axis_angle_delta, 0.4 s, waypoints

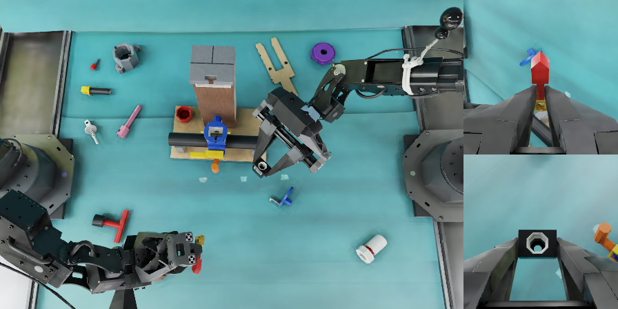R -7 -49 150, -58 61 -54, 74 67 -4, 27. L -160 71 191, 6 -68 -73, -13 72 -68, 5. Camera -158 -3 784, 26 2 -96, 0 -100 -2

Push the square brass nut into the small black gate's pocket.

right position: -4.8 6.6 3.1; rotation: 0.41 0.16 0.90 8.3; gripper: 0.0
left position: -0.4 0.7 1.5; rotation: 0.66 -0.22 -0.71 22.9; gripper: 0.0
